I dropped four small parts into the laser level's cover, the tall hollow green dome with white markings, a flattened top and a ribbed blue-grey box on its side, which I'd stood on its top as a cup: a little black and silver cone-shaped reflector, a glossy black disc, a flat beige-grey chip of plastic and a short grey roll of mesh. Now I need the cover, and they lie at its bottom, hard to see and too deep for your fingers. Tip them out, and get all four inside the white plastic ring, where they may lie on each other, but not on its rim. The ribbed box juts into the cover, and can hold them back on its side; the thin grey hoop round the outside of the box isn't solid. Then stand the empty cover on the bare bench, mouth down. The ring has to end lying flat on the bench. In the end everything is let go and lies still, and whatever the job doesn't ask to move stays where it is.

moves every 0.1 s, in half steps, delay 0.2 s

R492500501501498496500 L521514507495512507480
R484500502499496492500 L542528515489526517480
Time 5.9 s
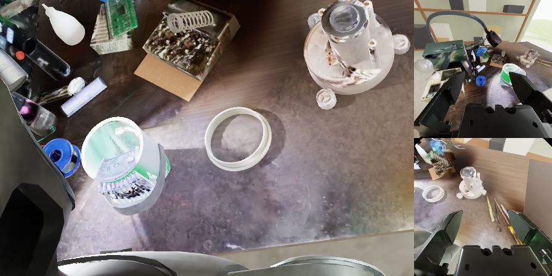C561 R519642316467561572592503540082e511628249 L379621295531526592595497469082e399630233

R477500503500494488500 L556534517486534524490
R477500503502494486500e506494485 L560534515486536524500e481476477
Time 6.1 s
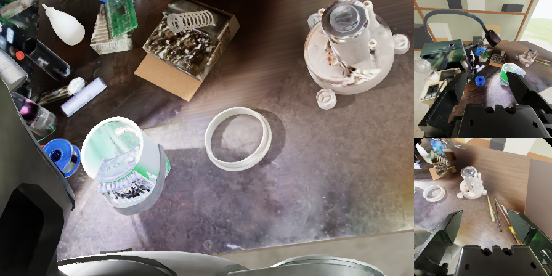C561 R517642316466561571591503541082e511628248 L381623296534528590594498465068e399630233

R477500503502494486500e507492483 L561532513484538524500e471470475
R471498502504492488500 L563530514484540522500
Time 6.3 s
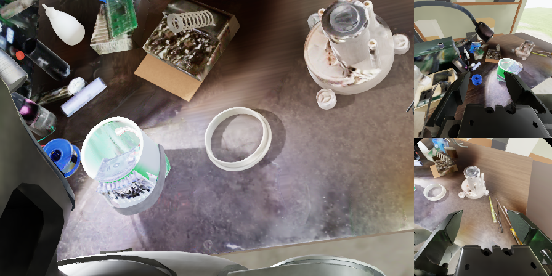C561 R516642316467563571590500543082e510628248 L386626297540535585590503456063e398629232

R471496504504494488500 L564524516487540520500
R473498502504494488500 L559528511484536522500
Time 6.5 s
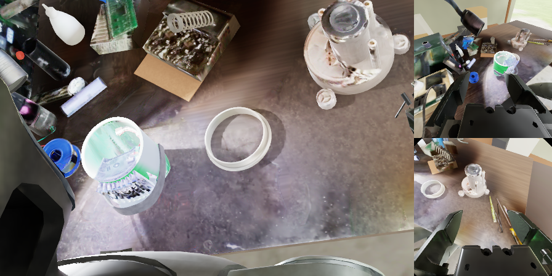C561 R514642316468564570590496544082e511627246 L391629298547543577584506446063e396626230

R475500502504494486500 L555530508484534522500e454470509
R475500502506494487500 L553528508483534522500e451466519
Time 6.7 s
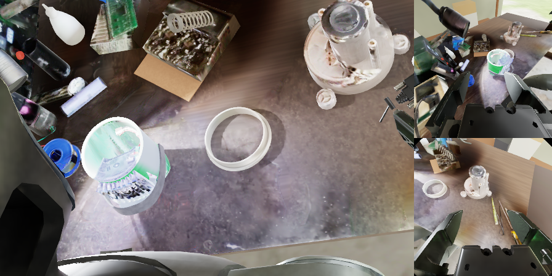C561 R511642316468564570588493547082e511627245 L396631300553549569576509435063e393625231

R475500502506494487500 L554526506483536520500
R475498502506494487500 L556524507481534517500
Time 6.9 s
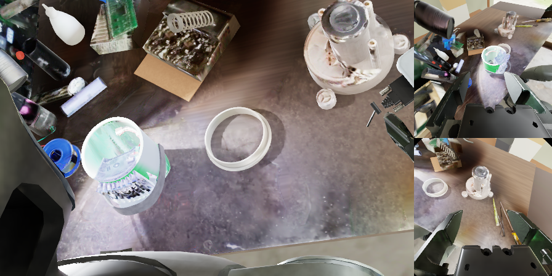C561 R508642316469564570587490548082e510627245 L401634301556557561568511427063e389622232

R476498500508494487500 L552526506479532519500
R476500500508494489500 L548526505479530521500
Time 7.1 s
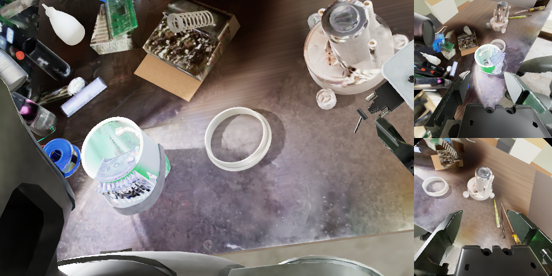C561 R506643316469564570586486550082e509628244 L406636301559563551558511419063e384620235

R484498502507496491500 L528520500486518514500
R486496502507496491500 L525518498486516512500
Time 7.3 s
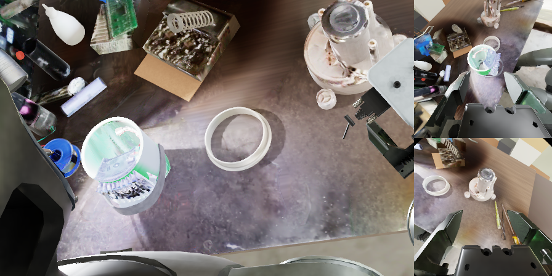C561 R504643316470564571584483551082e508628243 L410638302560569541548509413063e380618240

R486498502507496493500 L524516502486516512500
R486498502505496493500 L525512506488518514500
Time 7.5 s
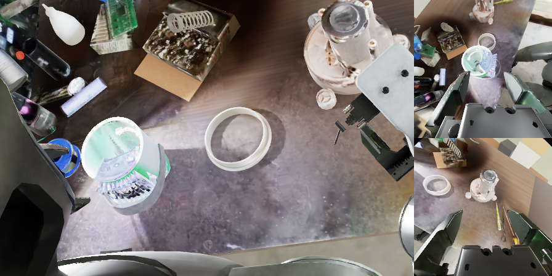C561 R502643316470563571583480552082e508628242 L413639302559573533542507410063e378616245

R490498502505498495500 L516512498489510508500e486478536
R492498501505498495500 L512512498489508506500e489478531
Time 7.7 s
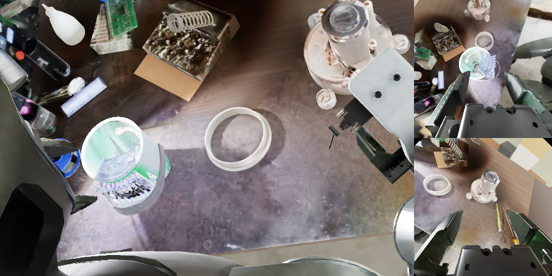C561 R501643316470563572582478553082e507628242 L416640303558577528536506407063e376615250

R494498501505498495500 L512508500491508507500
R494498501505498495500 L514506504493508507500
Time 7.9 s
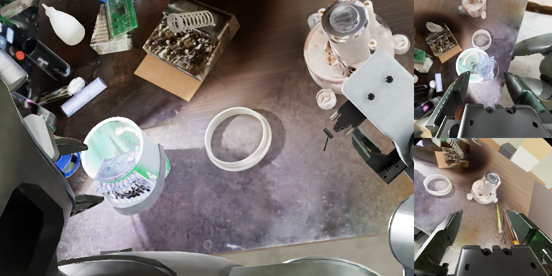C561 R500643316470563572582477553082e507628241 L417641303556579523533504406063e375613253

R494498501 L510506502491506507500
R494496501 L508506501493506505500
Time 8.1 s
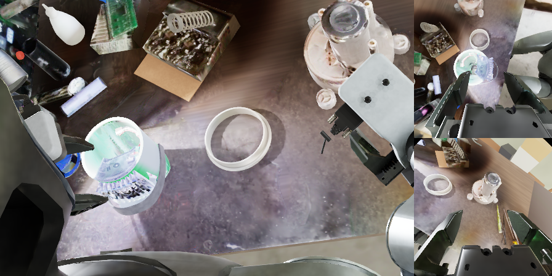C561 R499643316471562573581476554082e506628241 L419642303555581520530503405063e374612256

R494496501503498496500 L506506501493506505500
R494498499 L506504503493506505500
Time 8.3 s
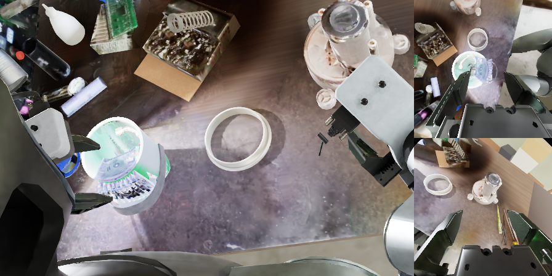C561 R499643316471562573580475554082e506628241 L420642303554582516527501404063e374611259

R496498499505500497500e486504498 L503502505495504505500
R498496502e486506498
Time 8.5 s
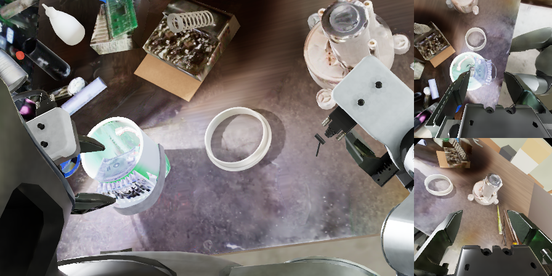C561 R498643316470562573580475554082e506628240 L421643303554583514525500403063e374611261

hold
L497496506
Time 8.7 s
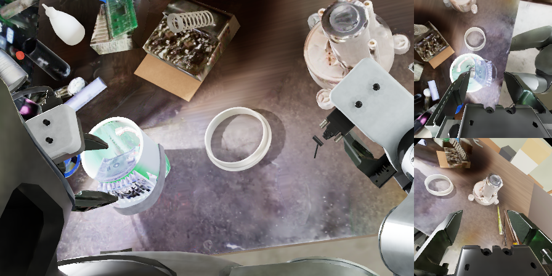C561 R498643316471561573580474554082e505628240 L421643303553584512524498403063e375610263

L497494506
L499496504
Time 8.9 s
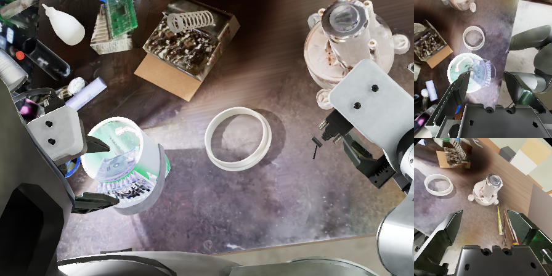C561 R498643316471561574580473554082e504629240 L421644303553584511524498403063e375610263

L499498504
L499498504
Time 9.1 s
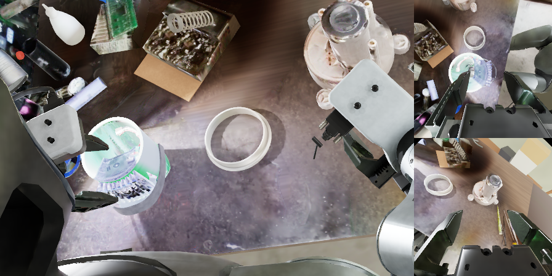C561 R498643316471561574580473554082e504629240 L421644303552584511524498403063e375610263

hold
hold
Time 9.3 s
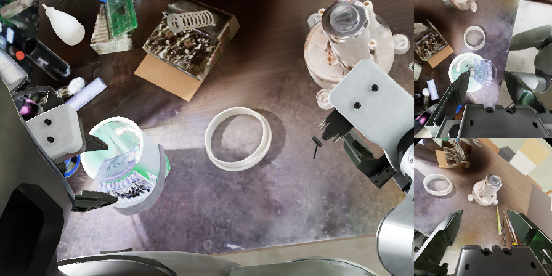C561 R498643316471561574580473554082e504629240 L421643303552584511524498403063e375610263

hold
L503514505500504500500
L505528509500508502500
L509538507500508502500
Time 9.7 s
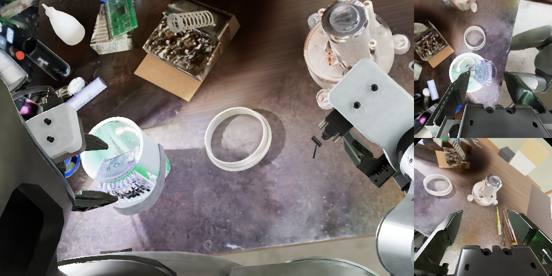C561 R498643316471561574580472553082e504629240 L421644304553584511524498403063e375610263

L511538506
L510532502
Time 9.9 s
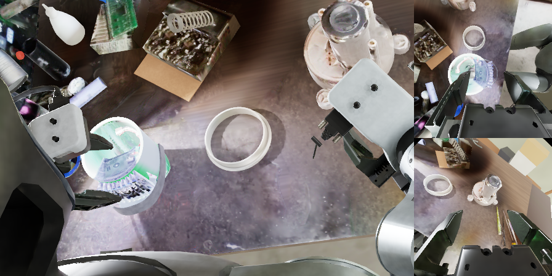C561 R498643316471561574580472554082e504629240 L422646304553585509521498402063e375611264

L508526501
L506522501
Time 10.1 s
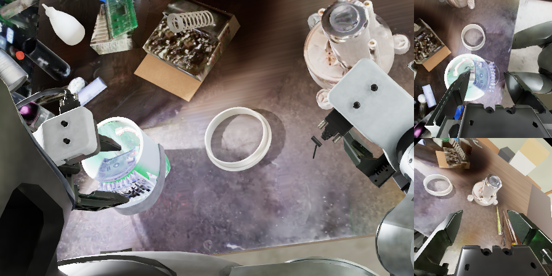C561 R498643316471561574580472554082e504629240 L423649305553585509520498402063e376612264

L506518499
L506516499
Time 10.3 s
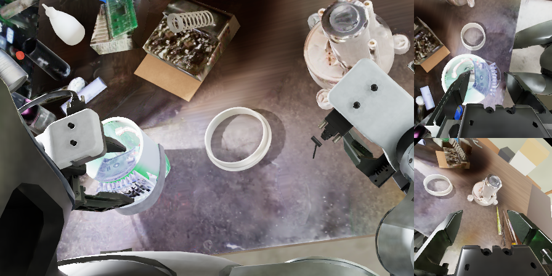C561 R498643316471561574580472554082e504629240 L423651305553585509520498402063e376613264

L506514499
L506514499
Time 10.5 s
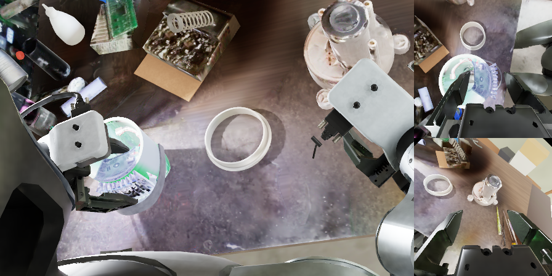C561 R498643316471561574580472554082e504629240 L424652305552585509520498402063e376613264

L504514501
L504510501
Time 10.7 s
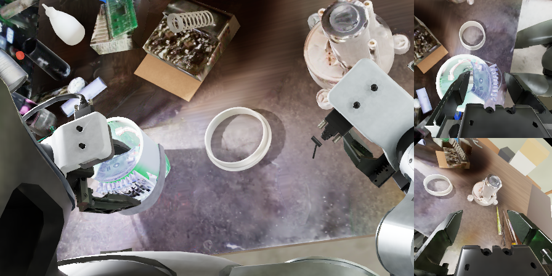C561 R498643316471561574580472554082e504629240 L424653305552585509520498402063e377614264

L504506499
L504504499
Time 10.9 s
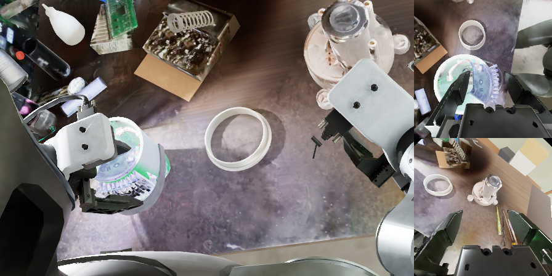C561 R498643316471561574580472554082e504629240 L424654305552585509520498402063e377614264

hold
hold
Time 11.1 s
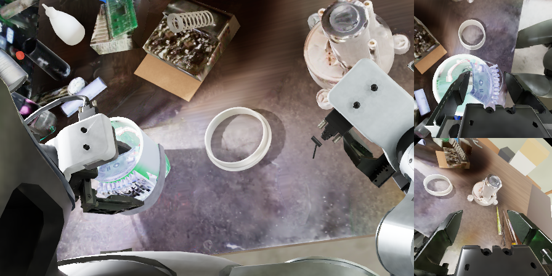C561 R498643316471561574580472554082e504629240 L424654305552585509520498402063e377614264

hold
hold
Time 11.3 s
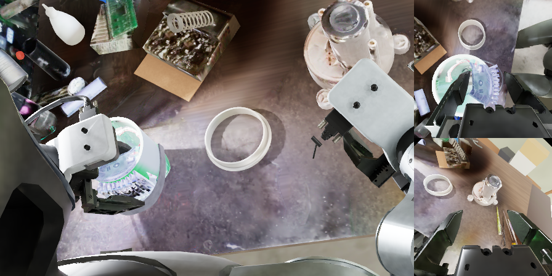C561 R498643316471561574580472554082e504629240 L424655305552585509520498402063e377615264

hold
hold
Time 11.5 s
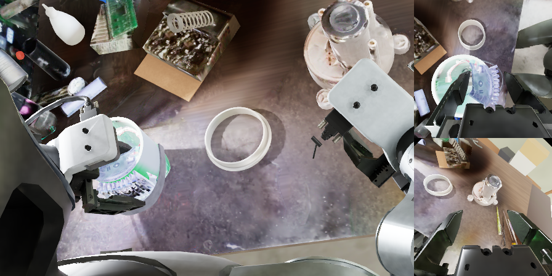C561 R498643316471561574580472554082e504629240 L425655305552585509520498402063e377615264

L500500500500500500460
L500500500500500500460
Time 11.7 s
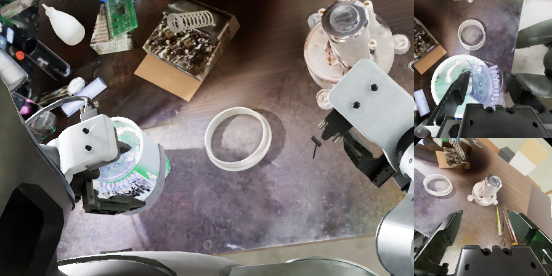C561 R498643316471561574580472554082e504629240 L425655305552585509520498402063e377615264

L500500500500500500460
L500500498500500500460
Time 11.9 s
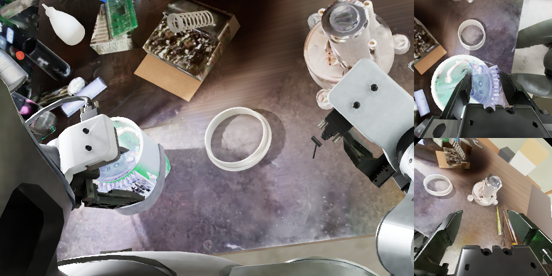C561 R498643316471561574580472554082e504629240 L425655305552585509520498402045e377615264

L500500498500500500460
L500500498500500500460
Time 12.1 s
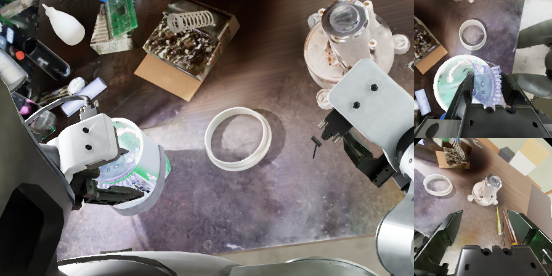C561 R498643316471561574580472554082e504629240 L424655305552585510520499402041e377615264

R470504495512494498500 L500482498
R441508491525488494500 L500464498
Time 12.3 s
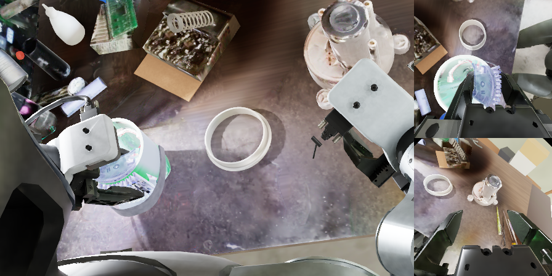C561 R498643316471561574580472554082e504629240 L424655305552585510520499402041e377615264

R443506491525488494500 L500462502
R436500494533484495500 L515462508498496488490
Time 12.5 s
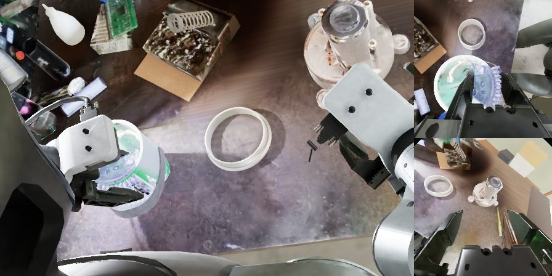C561 R495644315471558576579470553082e502629238 L424654305552585509520498402041e377614264

R427502489536482500500 L529464509491490476490
R416506481542478504500 L539464512491486468490
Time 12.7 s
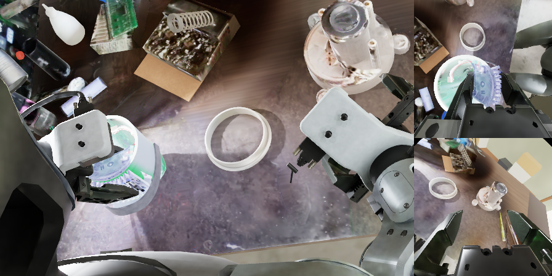C561 R490644314469552580577464553082e498627232 L425651305552585509521498402041e377614265

R416500483545478509500 L537468512489484468490
R420500480545476513500 L536472514489484468490
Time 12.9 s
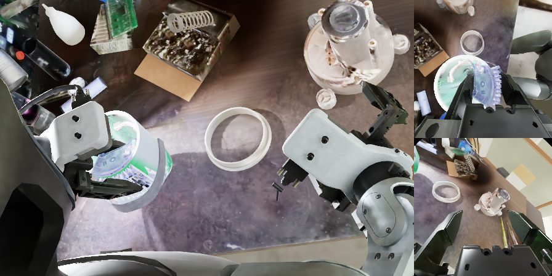C561 R485645313466543583574457552082e496626228 L428648305558581508523493403041e378615266

R425500476540476516500 L536474514489484468490
R432502471537476520500 L536478514491484468490
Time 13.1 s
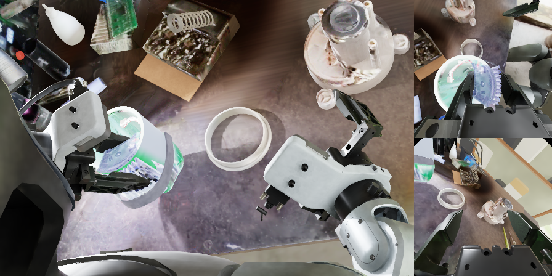C561 R478645312460531586571451550082e495624226 L431646306566575508527487405041e380618267

R436502470535476524500 L536480514491484468490
R440500469533474525500 L537484512489486468490
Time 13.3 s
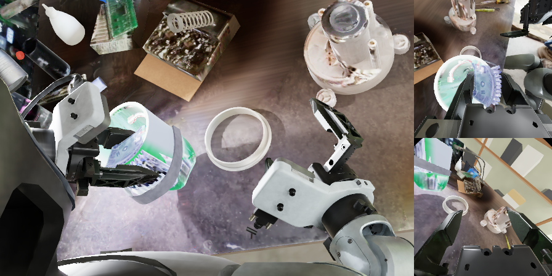C561 R472645310453518586570448549082e496624226 L435644307572569509530480407041e382621267

R446500467529474525500 L535484509489486468490
R465502474516482517500 L523488508493492479490
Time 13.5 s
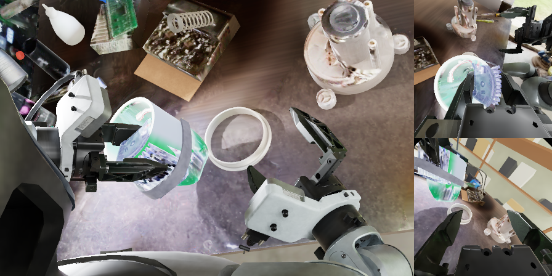C561 R467645309446505584569446548082e497625228 L438643308578562510533474409041e385624267

R473504476512484516500 L521488507493494481490
R475502480512484516500 L521488507495494481490
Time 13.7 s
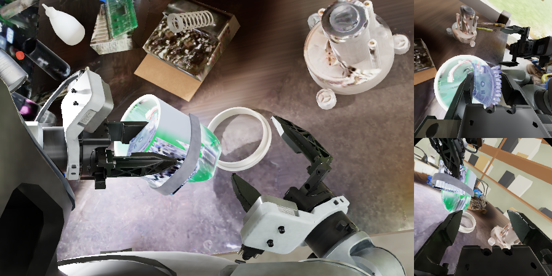C561 R463644307440494580569446548082e498627232 L441642309582555512534468411041e388626267

R475502480511482518500 L526484504495494477490
R483504481506488513500 L518486503496496483490
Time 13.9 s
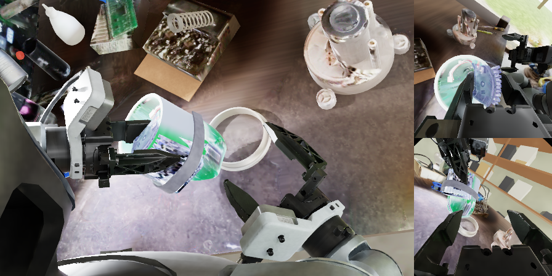C561 R461644305437488576569446549082e499628234 L442642309584552513535465413041e389628267

R486504484504490511500 L516486502496498485490
R488502486504490511500 L516488502496498487490
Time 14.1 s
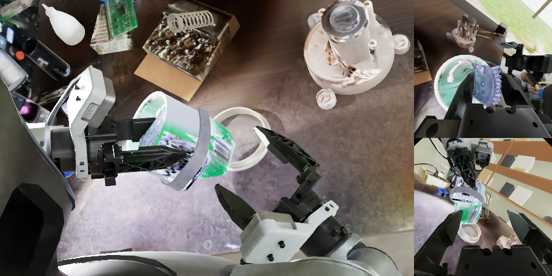C561 R458644304433482572568447550082e499629237 L444641310587548514535461415041e391629266

R488502488504490511500 L518486503498498486490
R490502488502490510500 L516486502498498488490
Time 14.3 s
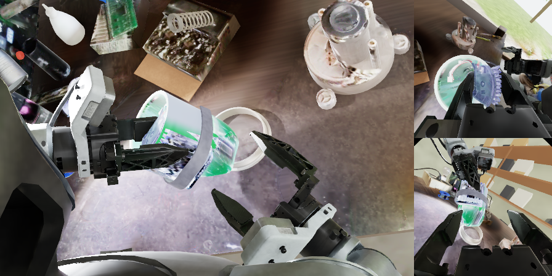C561 R457644303431479570568447551082e499630239 L445641310588545515535459416041e392630266

R492502489503492509500 L516486500498498488490
R491502491503492509500 L516488500498500488490
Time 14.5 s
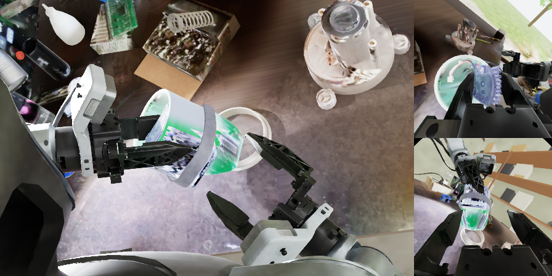C561 R456644302430475567568448552082e499631241 L446640310589543515535457417041e393631266

R493504491501492508500 L516488500498500488490
R495504493499496506500 L512490500500500490490
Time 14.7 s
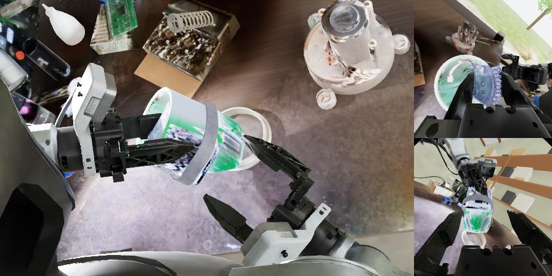C561 R455644302428473564567448553082e500631243 L447640311590541516535455418041e394631266

R499504496 L510488498501502492490
L507490497503504494490
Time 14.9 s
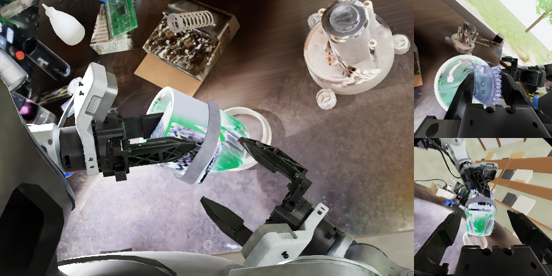C561 R454644301427470562567449554082e499631245 L447640311591539517535453419041e395632266

L507490497503504494490
L509490497503504496490
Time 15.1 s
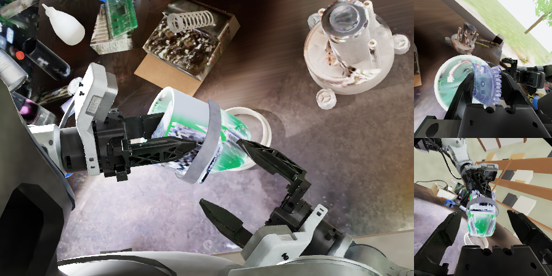C561 R454644301427470561567449554082e499632245 L448640311591539517535453419041e395632265

L509490495
L507492497
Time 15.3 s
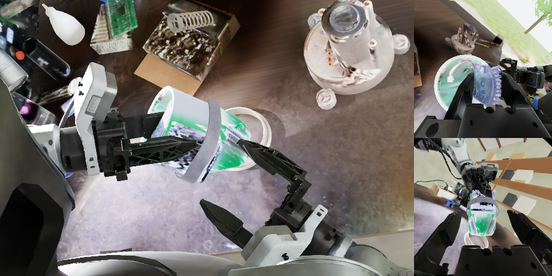C561 R454644301427470562567449554082e499632245 L448640311591538517535453419041e395632265

L505494497
L504496499
